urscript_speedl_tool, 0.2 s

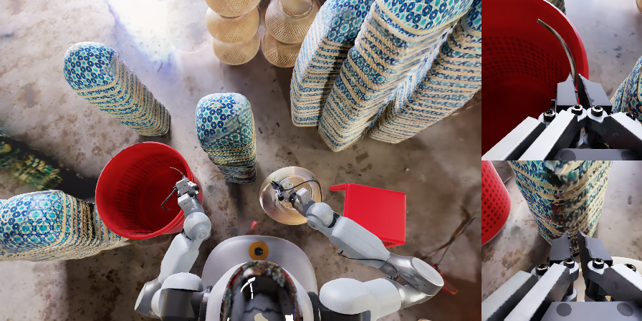R 76 1135 241, -55 60 58, 78 14 61, 8. L -322 1045 252, -38 55 74, 89 -1 46, 5. Camera 1507, -6 95 30, 100 6 0

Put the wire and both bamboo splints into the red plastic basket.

speedl(in_tool([-0.136, 0.048, 0.000, 0.11, -0.37, 0.31]), a=5) # right
rq_move(200) # right
speedl(in_tool([-0.002, -0.135, 0.060, 0.14, -0.03, -0.05]), a=5) # left
rq_move(255) # left
